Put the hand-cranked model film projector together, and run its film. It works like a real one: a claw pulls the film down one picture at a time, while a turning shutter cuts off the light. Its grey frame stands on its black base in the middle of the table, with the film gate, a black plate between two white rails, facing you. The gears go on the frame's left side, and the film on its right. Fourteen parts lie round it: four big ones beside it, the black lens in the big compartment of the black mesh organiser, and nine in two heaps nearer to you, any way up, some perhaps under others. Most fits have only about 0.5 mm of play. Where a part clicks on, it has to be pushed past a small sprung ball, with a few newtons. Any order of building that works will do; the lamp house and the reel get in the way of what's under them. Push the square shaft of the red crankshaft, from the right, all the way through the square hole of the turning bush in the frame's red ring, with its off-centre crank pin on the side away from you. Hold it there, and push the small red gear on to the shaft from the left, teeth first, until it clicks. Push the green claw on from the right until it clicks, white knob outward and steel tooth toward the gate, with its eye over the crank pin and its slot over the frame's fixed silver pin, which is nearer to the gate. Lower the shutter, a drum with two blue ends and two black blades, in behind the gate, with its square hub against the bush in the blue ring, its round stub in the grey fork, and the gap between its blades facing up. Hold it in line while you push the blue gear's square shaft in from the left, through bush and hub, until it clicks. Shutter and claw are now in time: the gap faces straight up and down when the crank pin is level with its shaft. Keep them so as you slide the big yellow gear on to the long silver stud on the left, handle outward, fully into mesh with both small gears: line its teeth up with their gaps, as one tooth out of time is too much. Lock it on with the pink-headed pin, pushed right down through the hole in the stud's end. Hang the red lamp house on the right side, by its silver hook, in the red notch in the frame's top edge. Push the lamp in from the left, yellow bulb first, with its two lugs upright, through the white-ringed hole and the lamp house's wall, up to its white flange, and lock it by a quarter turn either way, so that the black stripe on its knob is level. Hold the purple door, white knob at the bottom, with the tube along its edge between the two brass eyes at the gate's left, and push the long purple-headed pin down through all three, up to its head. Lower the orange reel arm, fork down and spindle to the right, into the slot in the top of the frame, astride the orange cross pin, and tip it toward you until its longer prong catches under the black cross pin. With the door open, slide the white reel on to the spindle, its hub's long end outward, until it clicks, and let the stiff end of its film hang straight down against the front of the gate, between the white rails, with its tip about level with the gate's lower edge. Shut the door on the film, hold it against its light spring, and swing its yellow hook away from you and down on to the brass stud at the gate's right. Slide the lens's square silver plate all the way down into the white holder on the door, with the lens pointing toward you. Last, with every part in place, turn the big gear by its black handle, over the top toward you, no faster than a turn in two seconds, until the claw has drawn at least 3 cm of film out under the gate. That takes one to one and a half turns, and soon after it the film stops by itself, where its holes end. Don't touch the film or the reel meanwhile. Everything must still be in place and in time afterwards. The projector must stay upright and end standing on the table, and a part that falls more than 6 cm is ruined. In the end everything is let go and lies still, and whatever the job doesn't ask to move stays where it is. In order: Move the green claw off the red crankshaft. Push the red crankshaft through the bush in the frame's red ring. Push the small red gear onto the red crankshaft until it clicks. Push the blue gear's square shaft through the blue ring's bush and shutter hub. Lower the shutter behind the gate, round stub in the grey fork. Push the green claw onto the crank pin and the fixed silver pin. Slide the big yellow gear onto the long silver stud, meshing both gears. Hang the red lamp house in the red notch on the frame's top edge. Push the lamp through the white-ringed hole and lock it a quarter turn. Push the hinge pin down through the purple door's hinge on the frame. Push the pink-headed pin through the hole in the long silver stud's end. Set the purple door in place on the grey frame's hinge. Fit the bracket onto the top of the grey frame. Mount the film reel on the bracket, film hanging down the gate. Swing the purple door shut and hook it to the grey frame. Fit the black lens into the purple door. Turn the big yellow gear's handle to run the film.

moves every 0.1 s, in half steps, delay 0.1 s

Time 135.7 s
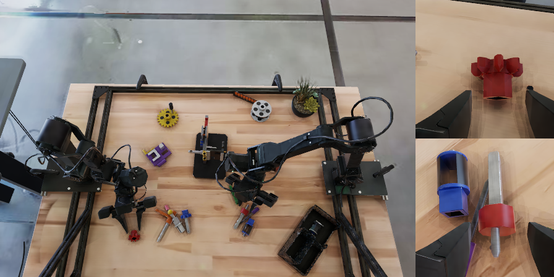C566 R533754294483578440421526556038 L438756276520544412403500477035

R498506496 L503502494
R498506496 L501502493
R498508496 L502504491
R497508494 L502504491
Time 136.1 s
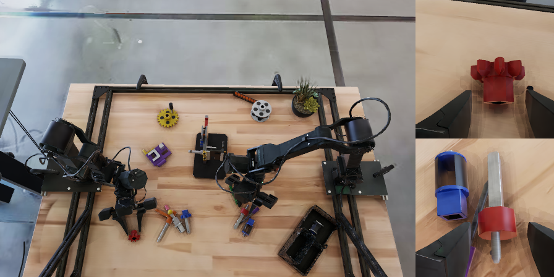C566 R532755293483578439422527556038 L439757274520544412403500477035

R498508493 L502504491
R497508494 L502502491
R500504497 L503502494
hold
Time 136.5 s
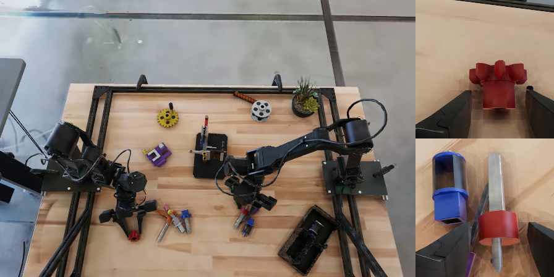C566 R532757292483578439422527556038 L439758273520544412403500477035

hold
hold
hold
R499500501500500500462 L500500500499498499465
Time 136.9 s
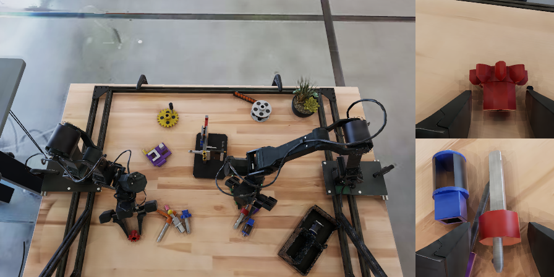C566 R532757292483578439422527556038 L439758273520544412403500477035

R497498500500500500462 L500500500499500499465
R499500499500500500473 L500498500500500500477
R500500500500500500473 L501500501500500500481
R500500500500500500473 L500500500499500499481
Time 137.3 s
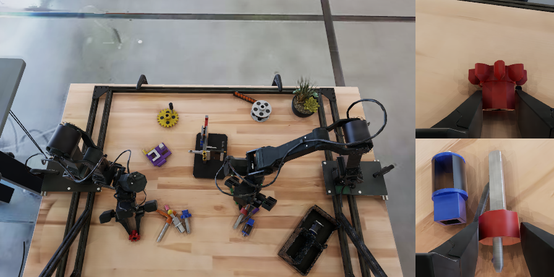C566 R532757292483578439422527556027 L439758273521544413403500477020

L500500500500500497481
hold
hold
R500488500 L500488500
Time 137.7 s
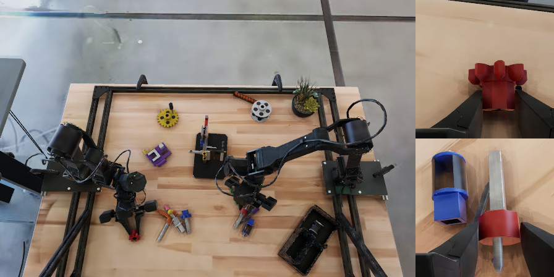C566 R532757292483578439422527556027 L439758273521543412403501477020

R501476501 L500476500
R500482500 L500482500
R500482500 L500482500
R501476499 L501474499
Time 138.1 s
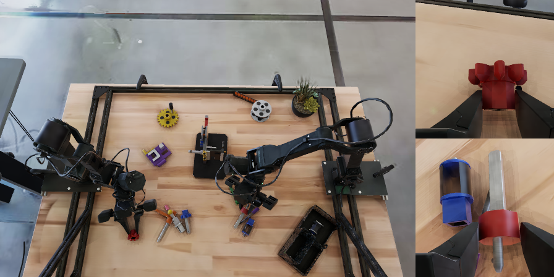C566 R532754292483578439422527556027 L439754273521543412403501477020

R500470500 L500470500
R500470500 L500470500
R500470500 L500470500
R500468500 L503468500
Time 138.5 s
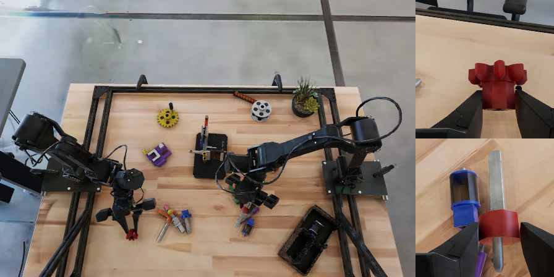C566 R532748292483578439422527556027 L439748273521543412403501477020

R500474500 L500474500
R500486500 L500486500
R500494500 L500496500
R500498500 L501498499
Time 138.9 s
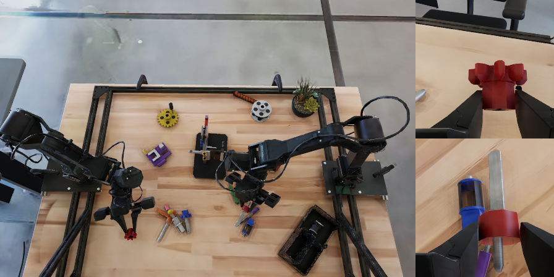C566 R532745292483578439422527556027 L439745273521543412403501477020

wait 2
L513500509501494501490
L544502535506476505490
L582500576513454509490
L602498616518436513490
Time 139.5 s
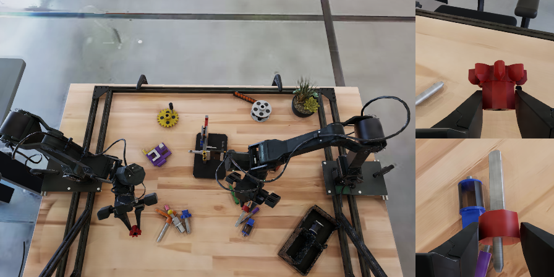C566 R532744292483578439422527556027 L447745280533548419407499462020

L603496651519426518490
L584492675519420520490
L557488680518422522490
L527486666515430519490
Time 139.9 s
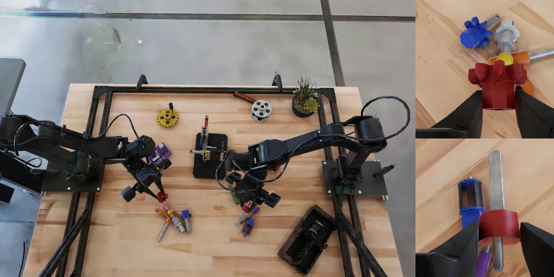C566 R532744292483578439422527556027 L463745307558562447434497425020

L507488634509444517490
L496492584506466511490
L499494534502486504490
L499498507
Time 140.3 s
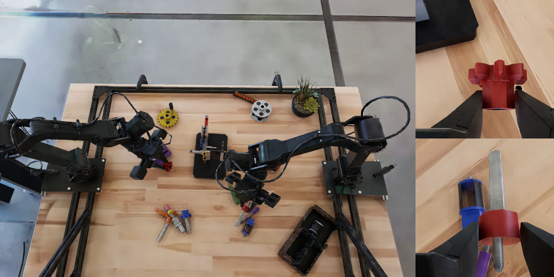C566 R532744292483578439422527556027 L465743330564571472463496407020

hold
hold
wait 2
L511496515501496501490
L533488552503482506490
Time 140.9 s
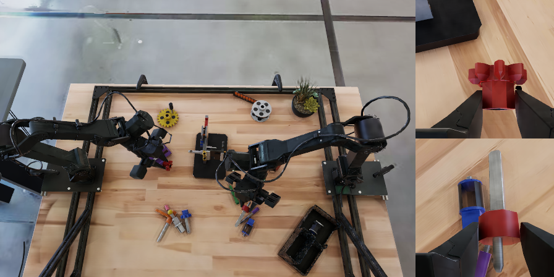C566 R532744292483578439422527556027 L465743330564571472463496407020

L556482595506466511490
L563482623506458514490
L555488621506460511490
L535494586505472507490
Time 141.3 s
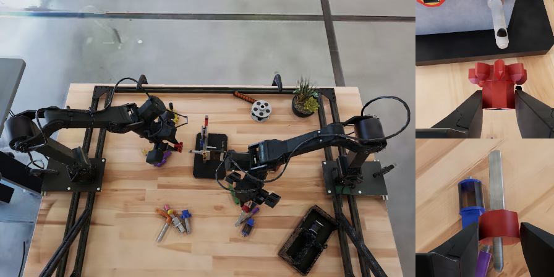C566 R532744292483578439422527556027 L475740349563577489484499401020

L514498538502488504490
L505500507
hold
hold
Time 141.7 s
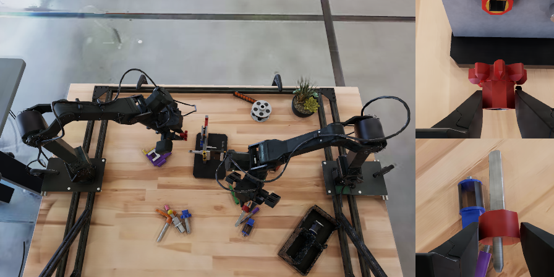C566 R532744292483578439422527556027 L479740357562579495493500400020

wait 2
R498498517500508500490
R494494560502530504490
R495486615502558507490
R505484657500582511490
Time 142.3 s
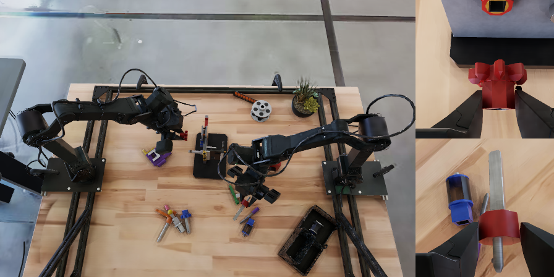C566 R531743303470578445433525570027 L479740357562579495493500400020

R522480677499594516490
R543482675498598517490
R556486658498592517490
R555490621498574517490
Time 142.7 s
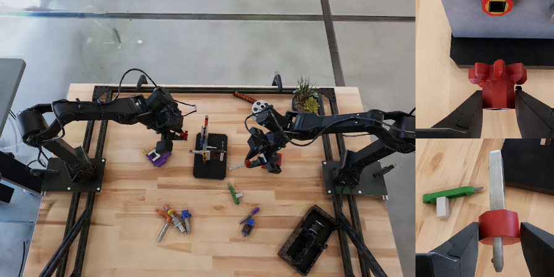C566 R538739337434572478489520597027 L479740357562579495493500400020

R538494573498546511490
R517498529499518504490
R503498506
hold
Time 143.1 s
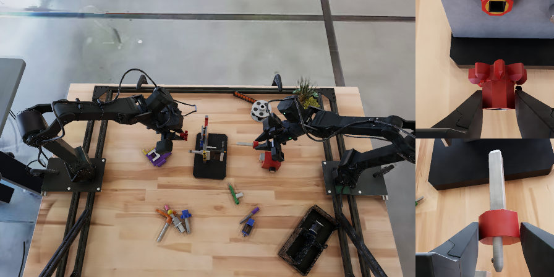C566 R542738346428568491508521597027 L479740357562579495493500400020

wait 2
R487496505
R458492516
R422488529
R400490535
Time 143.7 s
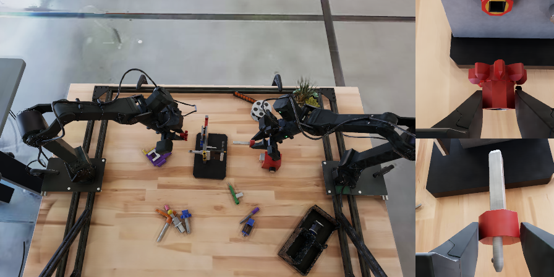C566 R537737348428569491507521598027 L479740357562579495493500400020

R404500531
R433504520
R471502508
R494500500
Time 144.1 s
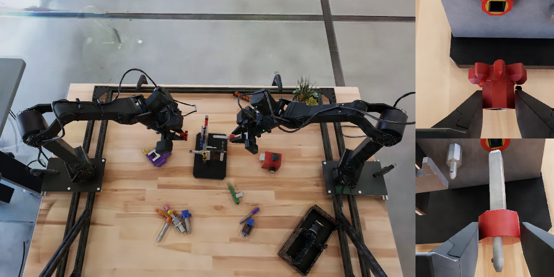C566 R521738353428569491507521598027 L479740357562579495493500400020

hold
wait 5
R493502502501500501490
R487500502
R483498501
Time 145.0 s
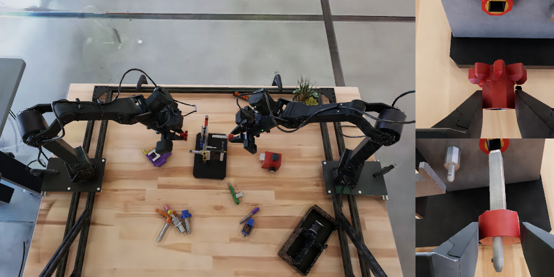C566 R520738353428568491507520598027 L479740357562579495493500400020

R482498499
R483500501500498503490
R483498504
R480500501
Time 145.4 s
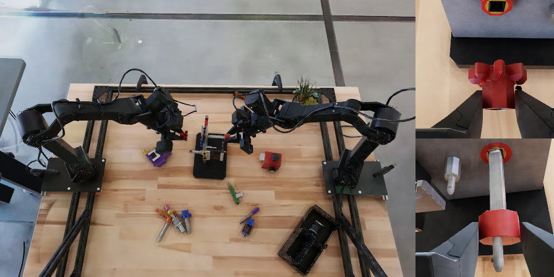C566 R517738353427568491507520598027 L479740357562579495493500400020

R480498501
R480498501493500502490
R482498502485500502490
R486498501476498502490
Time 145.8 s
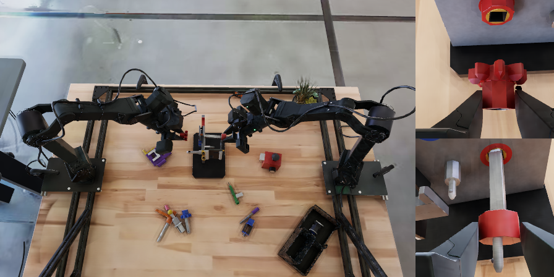C566 R514738354427568489507523597028 L479740357562579495493500400020

R489496500470498503490
R492496500469498504490
R492496500469498504490
R492498500469498504490
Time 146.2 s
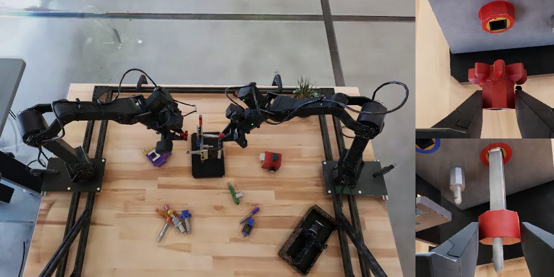C566 R512738354426562474506545589028 L479740357562579495493500400020

R490498502468498503490
R492498500468498503490
R492496500469498504490
R492498500469498504490
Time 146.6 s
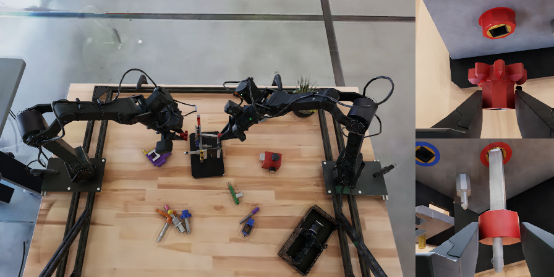C566 R511738354425554462506562578028 L479740357562579495493500400020

R492496500468498503490
R492496500469498504490
R492498500469498504490
R489498500480498504490
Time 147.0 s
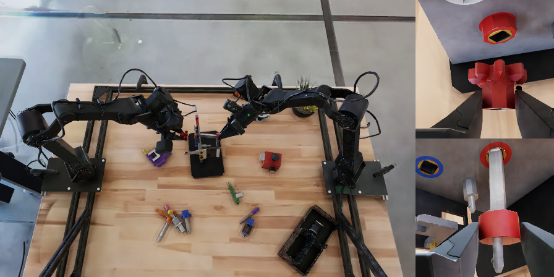C566 R510738354424543451505578562028 L479740357562579495493500400020

R486496501490498502490
R486496501
R489498500497500500490
R490496499
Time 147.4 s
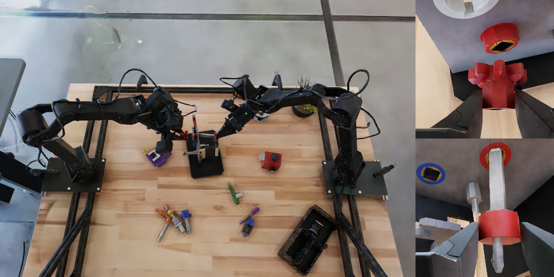C566 R508738354424539448504583556028 L479740357562579495493500400020

R490498499
R489498500
R489498500
R489498500
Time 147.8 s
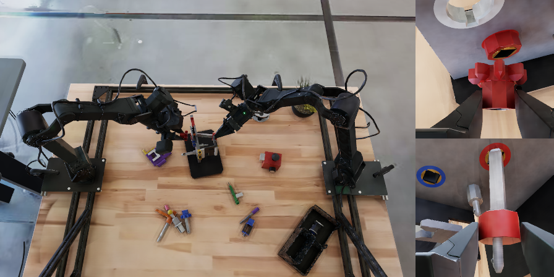C566 R506738354424539448504583555028 L479740357562579495493500400020

R489498500
R487498499
R489496500
R489498500
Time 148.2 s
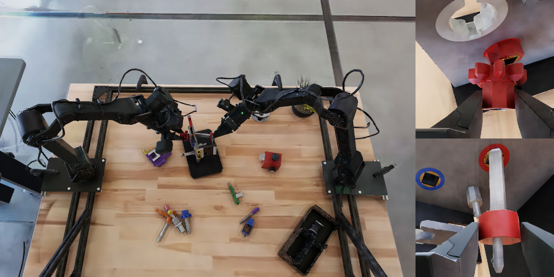C566 R504738354424539448504583555028 L479740357562579495493500400020

R487498499
R492498500
R494496500
R496498502
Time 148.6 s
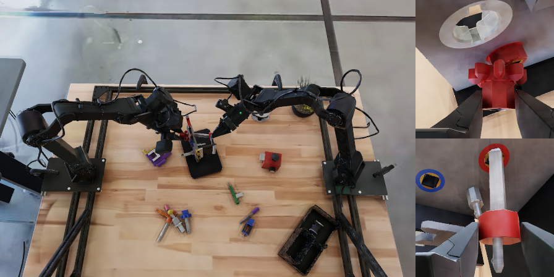C566 R503738354424538447505584554028 L478740357561579495493499400020

R496496502
R496496499
R496498499
R496498499
R496496499
R496496499
R496496499
R496496499
R496498499
R496496499
R496496499
R496496499
R506498497517500502490
R517498496530500500490
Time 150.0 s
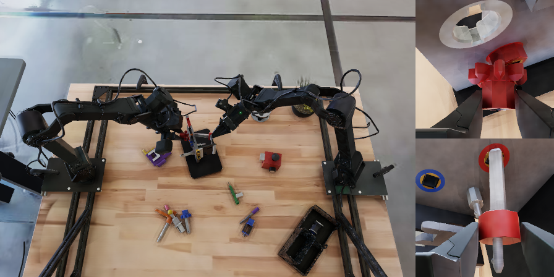C566 R503738354424539448505583555028 L478740357561579495493499400020

R524500498538500500490
R527502497537500498490
R515502498521502498490
R513500498520502499490
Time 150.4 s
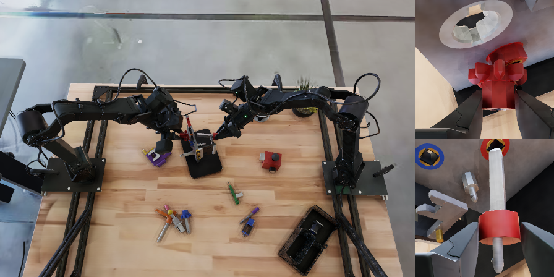C566 R507738354425550458504567574028 L478740357561579495493499400020

R515500498524500498490
R517500499524500498490
R514500499523500499490
R515502498520502499490
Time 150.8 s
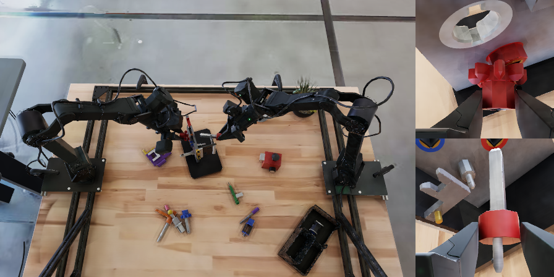C566 R511738354425558467505555584028 L478740357561579495493499400020

R515502498520502499490
R513500498517500499490
R510498498515500498490
R508500500514500499490
